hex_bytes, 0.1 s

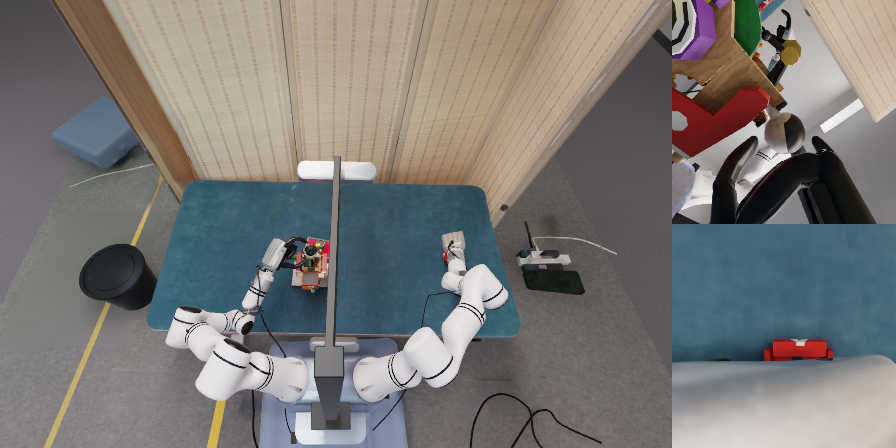R 468 1228 660, -7 100 6, 1 -6 100, 91, tips -32 72 141, -40 150 148, -35 73 84, -48 74 69, -61 80 56. L -98 1036 557, 100 -5 -3, -1 -63 78, 54, tips 32 84 124, 52 133 140, 44 73 82, 57 75 69, 70 80 55. Camera 1303, 1 84 54, 100 -1 0

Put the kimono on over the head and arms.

78985E86483F77D82A1328008008008008008008008008008008008008008008008077FB7BA7F980E7F7677800800800800800800800800800800800800800800800
